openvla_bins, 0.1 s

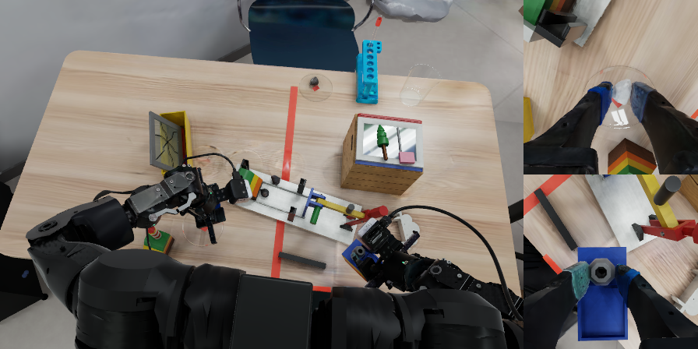R 195 155 745, -39 -6 92, 73 -63 27, 22. L -101 90 838, 18 35 92, 26 89 -39, 16. Camera 863, 0 -39 -92

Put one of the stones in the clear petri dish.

128 128 128 128 128 128 0 123 128 131 130 126 127 0
